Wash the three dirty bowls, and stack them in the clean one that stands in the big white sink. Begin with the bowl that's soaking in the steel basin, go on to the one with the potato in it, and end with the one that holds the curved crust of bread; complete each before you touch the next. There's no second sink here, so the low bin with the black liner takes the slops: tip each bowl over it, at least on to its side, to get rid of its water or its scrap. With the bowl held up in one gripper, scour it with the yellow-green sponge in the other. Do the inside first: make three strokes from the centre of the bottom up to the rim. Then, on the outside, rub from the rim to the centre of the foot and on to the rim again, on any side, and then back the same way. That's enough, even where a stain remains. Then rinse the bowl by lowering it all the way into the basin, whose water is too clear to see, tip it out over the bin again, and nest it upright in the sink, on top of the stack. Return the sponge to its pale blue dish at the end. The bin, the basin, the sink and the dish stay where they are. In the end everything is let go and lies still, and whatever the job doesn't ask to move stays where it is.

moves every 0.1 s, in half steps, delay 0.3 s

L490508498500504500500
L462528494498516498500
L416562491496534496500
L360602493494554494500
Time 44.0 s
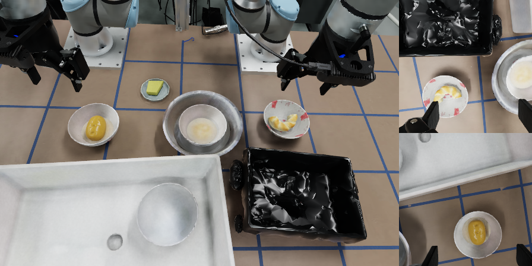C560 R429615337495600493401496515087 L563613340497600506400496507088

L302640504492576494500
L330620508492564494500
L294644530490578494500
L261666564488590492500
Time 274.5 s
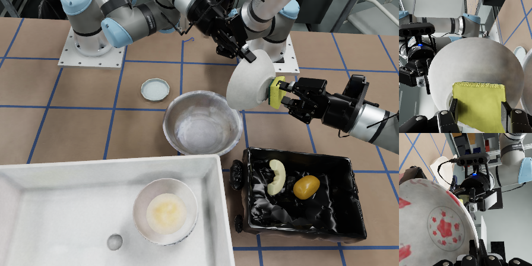C560 R536607356571524434510404476006 L552621348416518551519598497047

R504496510492472502494 L478500464500504500490
R504496510492474502494 L478500458502508498490
R504498508494478502494 L482500466502508498490
R504498508494476502494 L484500474502506498490
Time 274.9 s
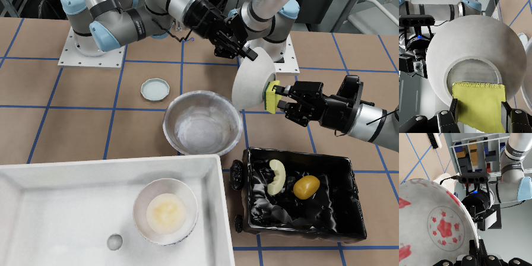C560 R537606358580523445515403481006 L549621344412518545518598496047

R506500508492474502494 L484500484
R506498510492470504494 L478502486502506500490
R506498512490468504494 L472504486502508500490
R504498510492472504494 L472504488502510500490
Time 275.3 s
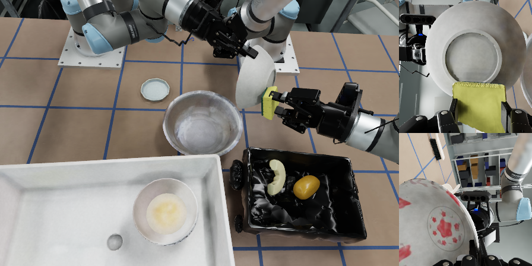C560 R538606359585522453517403486006 L547622340414518547519598497047

R504498508492474502494 L468506488502512498490
R502498506494478502494 L464508488502514498490
R502498506494478502494 L460510490504516498490
R502498506494480502494 L456510490504516498490
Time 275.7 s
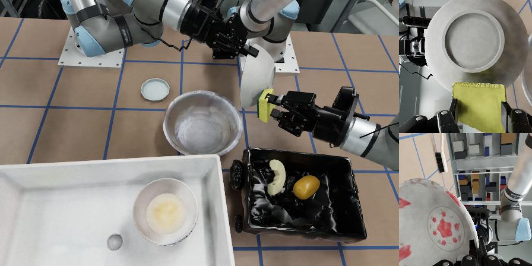C560 R538606361590522463520402491006 L544622338415518550519598497047

R502498506494480502494 L454510490504516498490
R502498506494480502494 L452510490504518498490
R502498504496484502494 L460508492504514498490
R502498506496482502494 L466508502502510498490
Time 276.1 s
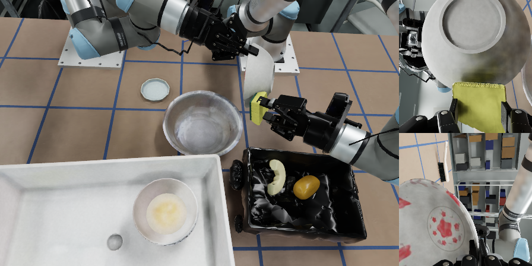C560 R539606362593522471522402496006 L539623337418518555519598497047

R502498508494480502494 L472508514502506500490
R500498502498490500494 L490502508500502500490
R500498498500500500494 L504498498498498500490
R500498494502508498494 L512492492
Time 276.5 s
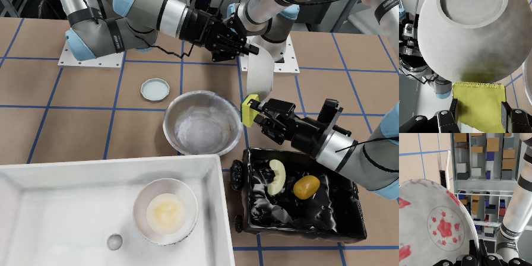C560 R539606363595522478523403499006 L535624336422517560520598498047

R498498490504518498494 L520492494
R498498490506524496494 L526490500
R496498488506528496494 L532490506498496500490
R496496488506528496494 L538488508498492500490
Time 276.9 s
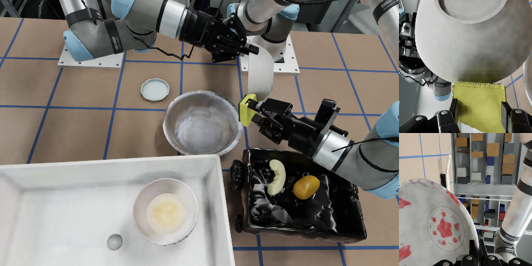C560 R539606363595522479523403500006 L534625337422517560519598498047

R496496490506528496494 L542486510496488502490
R496496490506526498494 L542488508496486502490
R496496490508526498494 L542488512494484502490
R494496490508528498494 L542488514494482502490
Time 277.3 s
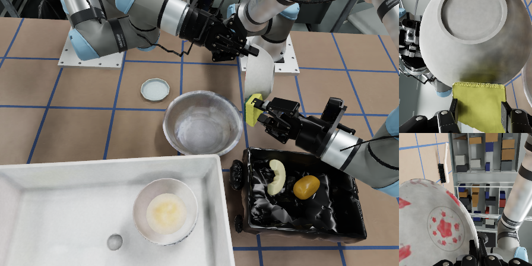C560 R539606361593522470521402495006 L538624337420517558519598498047

R494496490508528496494 L542488518494482502490
R494496490506526496494 L538490518494482502490
R494496490506528496494 L530492526496484500490
R494498490506528496494 L524494532496488500490
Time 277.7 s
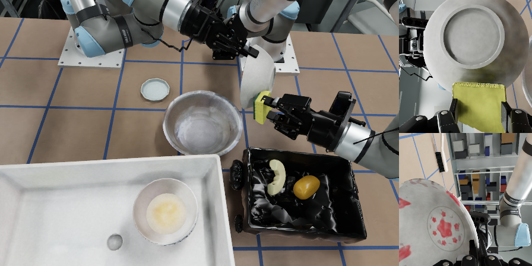C560 R538606360589522460520403490006 L543623338417517552519598497047

R494498490506530496494 L518496538496490500490
R492498490508534496494 L520496540498500500490
R490498488508538496494 L524496540500506498490
R490496490508534496494 L522496534502510498490
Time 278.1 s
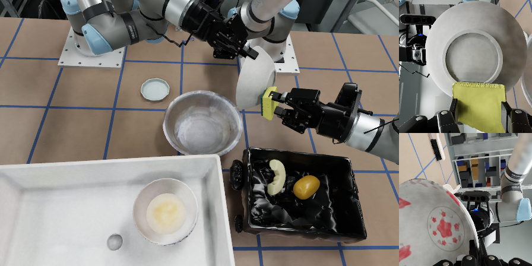C560 R538606358584522451517403485006 L547622341413518546518598497047

R488496490508536496494 L526494534504516498490
R488496490510538496494 L530494534504520498490
R490494490508532496494 L526494528504518498490
R488496490508534496494 L526496526504514498490
